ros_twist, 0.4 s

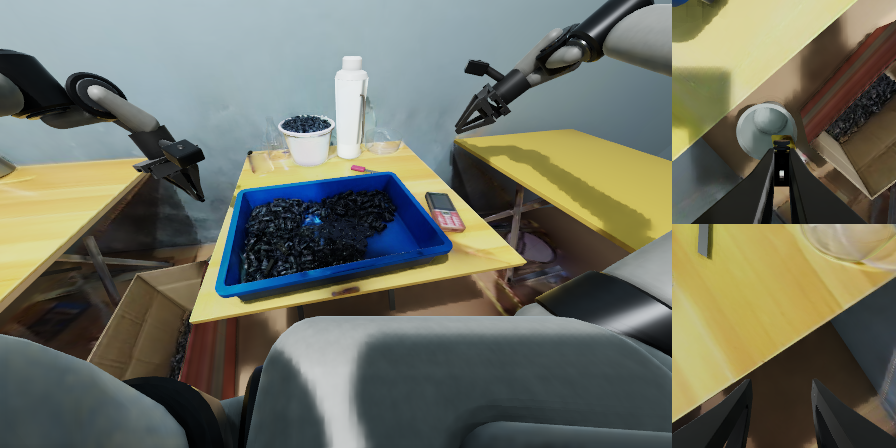R 608 -276 628, 22 52 -82, 92 -40 0, 37. L 404 371 555, -12 -22 -97, -86 51 -1, 9. Base. Camera 63 60 806, 70 0 -71, 0 -100 0

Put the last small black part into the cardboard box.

right_twist: {linear: {x: 0.000, y: 0.000, z: 0.000}, angular: {x: 0.00, y: 0.00, z: 0.00}}
right_gripper: {position: 0.038}
left_twist: {linear: {x: -0.052, y: 0.085, z: -0.053}, angular: {x: 0.16, y: -0.12, z: -0.03}}
left_gripper: {position: 0.000}
cmd_vel: {linear: {x: 0.000, y: 0.000}, angular: {z: -0.002}}
